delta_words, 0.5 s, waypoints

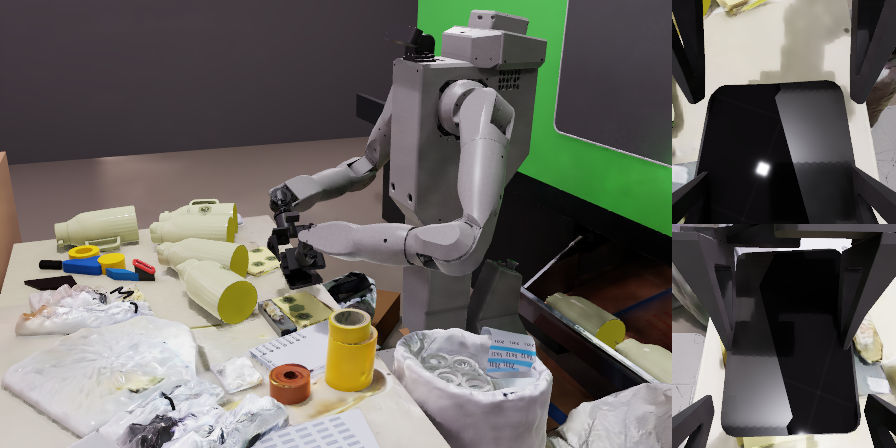R -131 779 1846, 25 61 -75, -95 -1 -32, 89. L -111 796 1790, -22 71 66, 95 0 31, 80. Camera 925, 0 34 94, 100 0 0

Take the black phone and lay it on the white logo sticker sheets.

R left 6 up 2 away 16 tipaway 1 open 1 L right 6 up 3 near 16 ccw 2 close 41
